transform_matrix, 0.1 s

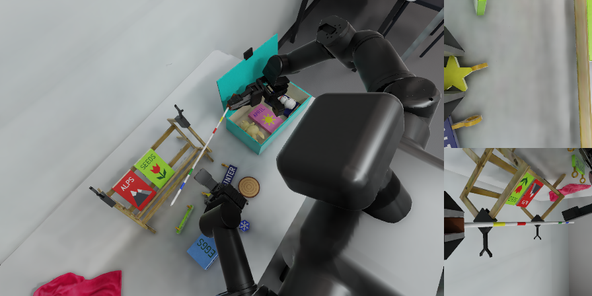R 432 -277 216, 43 90 0, 0 0 100, 18. L 316 21 20, 42 -1 -91, -5 -100 -2, 41. Camera 135 202 989, 26 -35 -90, -81 -58 0
right matrix: -0.902 -0.002 0.431 0.432 0.431 -0.001 0.902 -0.277 -0.001 1.000 0.001 0.216; gripper: 0.018
left matrix: 0.905 -0.051 0.422 0.316 -0.054 -0.999 -0.005 0.021 0.421 -0.018 -0.907 0.020; gripper: 0.041

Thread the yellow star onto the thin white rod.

right matrix: -0.902 -0.003 0.431 0.432 0.431 -0.002 0.902 -0.277 -0.002 1.000 0.003 0.215; gripper: 0.000
left matrix: 0.909 -0.051 0.414 0.314 -0.053 -0.999 -0.007 0.021 0.414 -0.016 -0.910 0.019; gripper: 0.032
